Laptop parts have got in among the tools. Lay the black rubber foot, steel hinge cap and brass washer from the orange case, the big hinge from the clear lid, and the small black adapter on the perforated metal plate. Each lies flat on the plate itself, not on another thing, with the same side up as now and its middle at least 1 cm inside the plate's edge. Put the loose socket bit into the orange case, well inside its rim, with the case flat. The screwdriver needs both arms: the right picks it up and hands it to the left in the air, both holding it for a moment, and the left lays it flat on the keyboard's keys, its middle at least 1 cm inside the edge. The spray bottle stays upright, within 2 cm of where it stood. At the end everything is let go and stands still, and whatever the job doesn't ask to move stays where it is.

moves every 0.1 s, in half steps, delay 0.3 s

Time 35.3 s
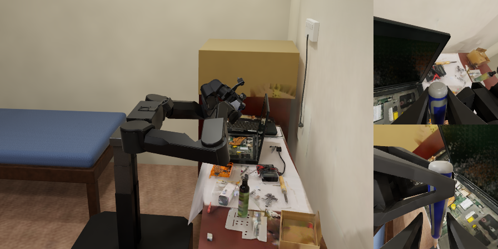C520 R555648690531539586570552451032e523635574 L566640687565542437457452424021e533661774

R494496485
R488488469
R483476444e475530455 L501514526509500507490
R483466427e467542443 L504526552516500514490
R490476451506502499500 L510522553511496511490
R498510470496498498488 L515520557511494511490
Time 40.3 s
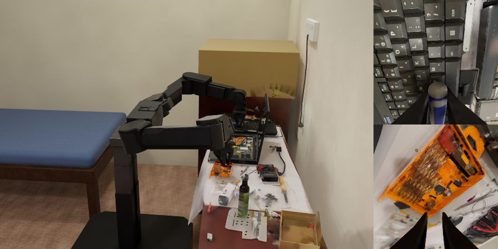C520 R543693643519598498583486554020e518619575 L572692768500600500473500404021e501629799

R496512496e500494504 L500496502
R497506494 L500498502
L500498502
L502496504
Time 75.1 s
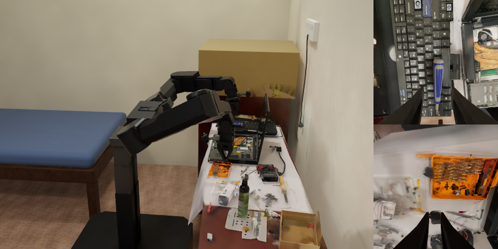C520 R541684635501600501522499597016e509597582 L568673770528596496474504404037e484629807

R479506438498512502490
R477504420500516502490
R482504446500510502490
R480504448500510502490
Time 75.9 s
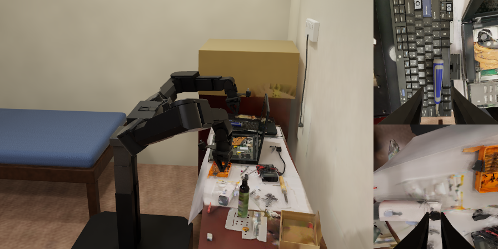C520 R536684613501600500536500593016e496599565 L568673770528596496473504404037e484629807

R479504440500510502490
R475504424500516502490
R478508448500512504490e461532460
R480506452500510502490e463536462
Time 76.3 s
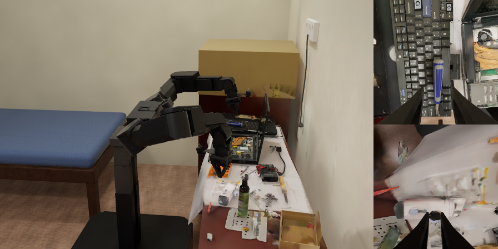C520 R533684599500600500544500590016e486604555 L568673770528596496474504404037e484629807

R478510446504510502490
R472514429503516506490
R480506450502512504490
R484504449502510502490e461530472
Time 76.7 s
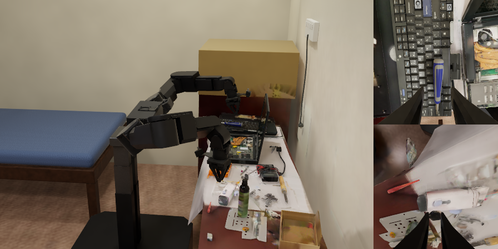C520 R531683586501600499551500586016e477607548 L568673770528596496474504404037e484629807

R482504434500512500490e454540467
R472512431506518503490
R486506449502512502490
R492502447502514500490
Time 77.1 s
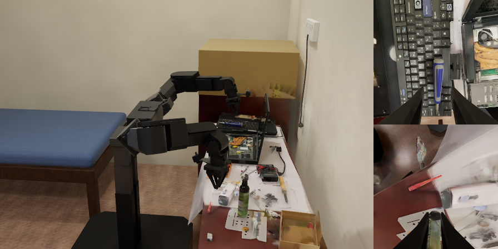C520 R527683575500600499556501583016e469611544 L568673770528596496474504404037e484629807

R491506435500516502490e465542478
R485510425504520502490
R490512449504514502490
R504510449502514502490
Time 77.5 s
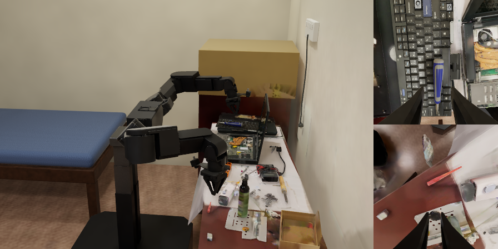C520 R525683563500600498562501578016e461616539 L568673770528596496474504404037e484629807

R519508437502514504490
R526508425502520504490e509522493
R514512442500516504490e509526493
R526514463504512502490
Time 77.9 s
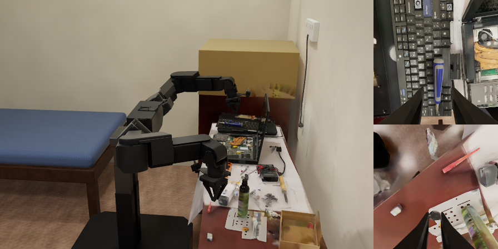C520 R525683554501600499567500574016e456621537 L568673770528596496474504404037e484629807

R544510461504510502490
R559510455503512506490
R543504469500508504490
R545508473500508502490
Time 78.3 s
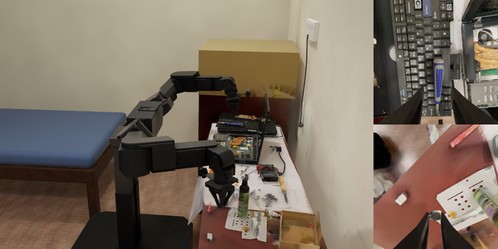C520 R531683542501600500574499568016e458624536 L568673770528596496474504404037e484629807

R555512472502510502490
R567514466500512504490
R548508478500508504490e554506514
R532534482502506504490e541522507
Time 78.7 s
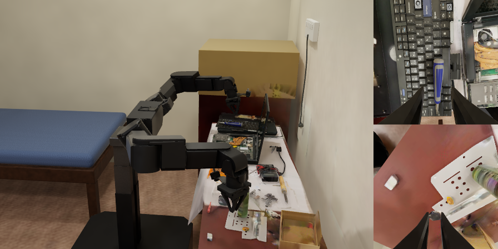C520 R539683537501600500576499565016e466622538 L568673770528596496474504404037e484629807

R526558485
R523562489502506504490
R519550494502504504490
R512540501
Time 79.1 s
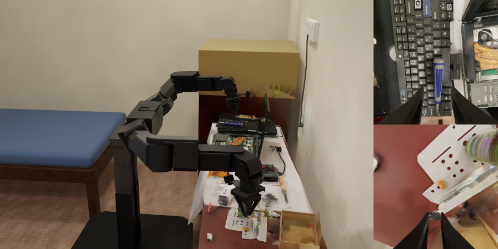C520 R551686531501600500579499562016e477623541 L568673770528596496474504404037e484629807

R502538502
R496536504
R496532504
R496530504
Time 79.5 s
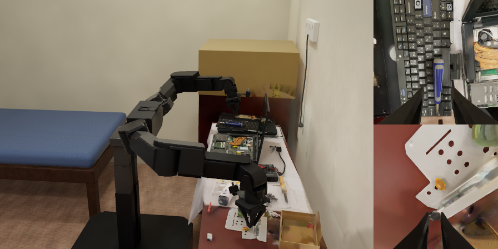C520 R554694530501600499580500560016e482626542 L568673770528596496474504404037e484629807

R494526503
R494526503
R496526502
R494528503
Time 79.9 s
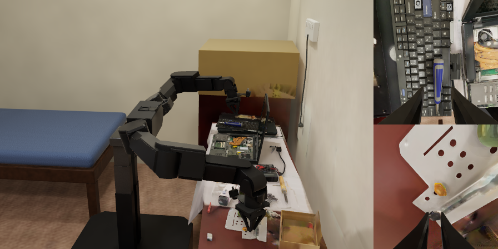C520 R554698530501600499580500560016e483628542 L568673770528596496474504404037e484629807

R494522501
R494516503
R494512503
R494514503
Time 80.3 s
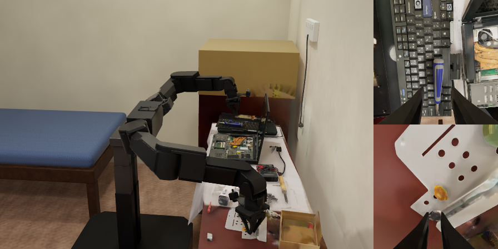C520 R554700530501600499580500561016e483629542 L568673770528596496474504404037e484629807

R494512503
R494512503
R496510500
R498506500
hold
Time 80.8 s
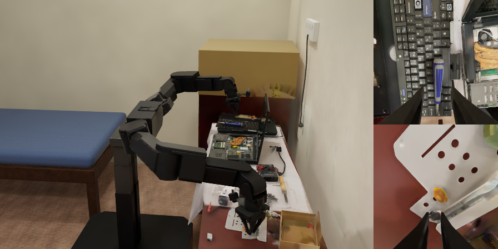C520 R554701530500600500580500561016e484630542 L568673770528596496474504404037e484629807

hold
hold
hold
R500502500500500500517
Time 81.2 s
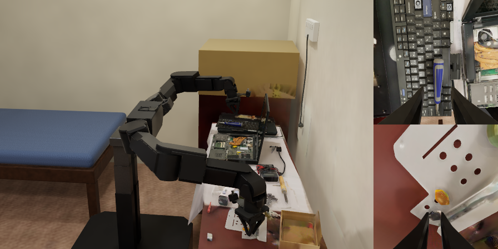C520 R554702530500600501580500560016e484630542 L568673770528596496474504404037e484629807

R500502500500500500517
R500500500500500500515
hold
hold
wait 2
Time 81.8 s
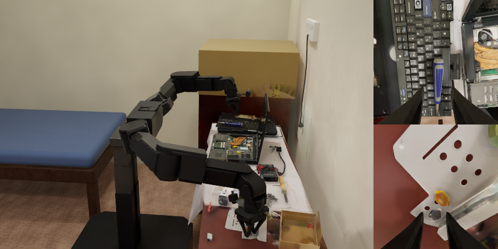C520 R554702530499600501580500560031e484630542 L568673770528596496474504404037e484629807

R500486500
R500474500
R502448500
R506420497
R479414510496496496500
R448420524494494497500
R428454536498490496500
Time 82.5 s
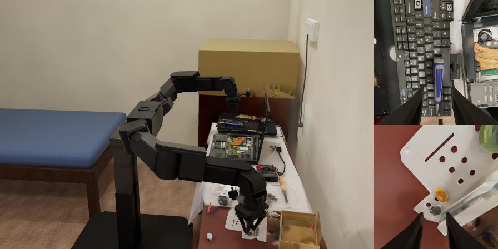C520 R553697531498600503580500560031e482628541 L568673770528596496474504404037e484629807

R423488533498490496500
R423504535498488500500
R451498528498490498500
R459494533498492496500
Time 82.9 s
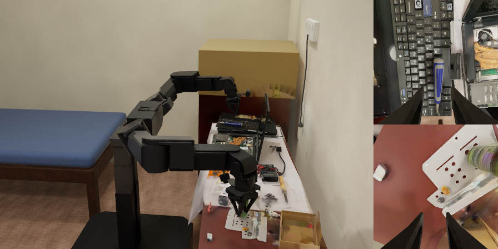C520 R544684534501600500580499560031e472623539 L568673770528596496474504404037e484629807

R450496542498492498500
R439496551498488496500
R458498535498492496500
R473498547500488496493
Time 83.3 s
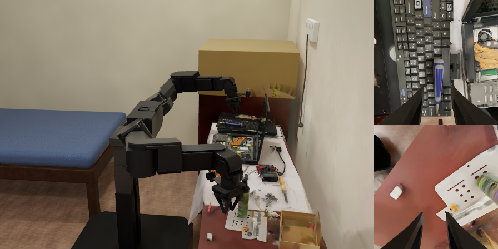C520 R534685540501600499577500563031e462625536 L568673770528596496474504404037e484629807

R479496563498486496493
R475496579497482494495
R484494556498486496500
R496496555498486496500
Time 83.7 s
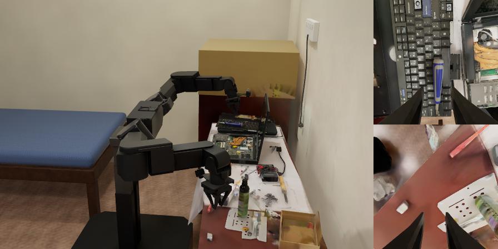C520 R527685546501600499575500566029e456627535 L568673770528596496473504404037e484629807

R506496566498488496500
R510498583496482498500
R507498560496484498500
R509500557498486498500
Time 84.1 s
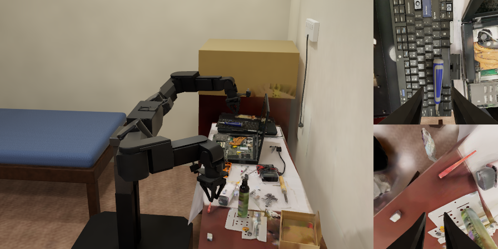C520 R524685558505600498571498571024e457627535 L569673770528596496473504404037e484629807

R512500565498488496500
R516500583496482498500e565486519
R509498559498486498500e542480517
R516490549495486493500
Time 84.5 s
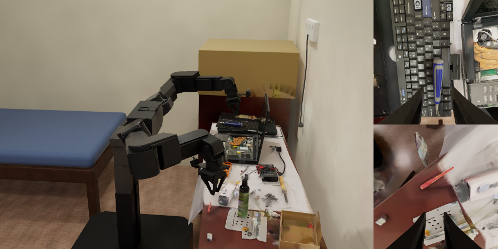C520 R526685570507600497566498575024e464625537 L569673770528596496473504404037e484629807

R513492561499490494500
R530482569493486491500
R529478543495490491500
R523486544497492494500
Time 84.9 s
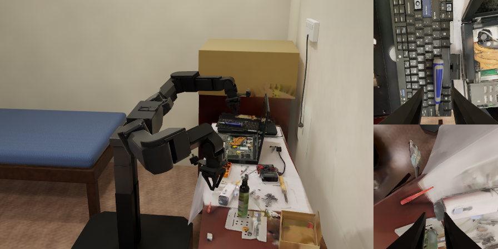C520 R526687584505600498559499581024e474622540 L569673770528596496473504404037e484629807

R521492556497492492500e544472535
R527492573495488494500e560454553
R521492542496494496500
R519490538496494496500
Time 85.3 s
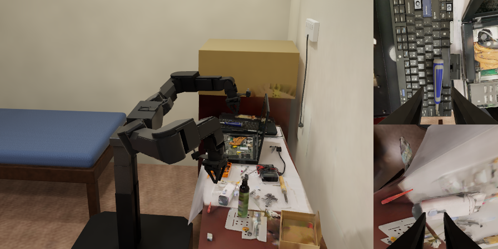C520 R530686595510599496554498584024e483617546 L569673770528596496473504404037e484629807

R518492554497492494500
R522492570493486495500e544428582
R513492545494492497500e524436564
R512490537491492495500
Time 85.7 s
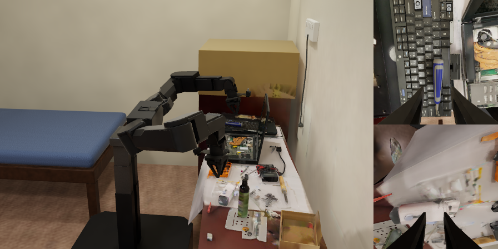C520 R532686605511599497550498587024e491612553 L568673770528596496473504404037e484629807

R516496552498492496500
R518496570496488496500
R515496545496492496500
R513496543496492496500
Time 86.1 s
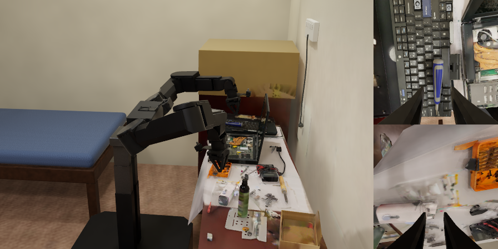C520 R535685616514599495544498590024e498602565 L569673770528596496473504404037e484629807

R516496554498492496500
R518498572496488496500
R514496549498492496500
R513504545498492496500
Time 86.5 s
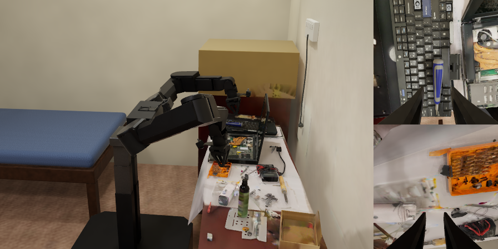C520 R538685627516599495538498592024e505598575 L569673770528596496473504404037e484629807

R514512551498490496500
R513518561496488496500
R510518547498490498500
R505520526
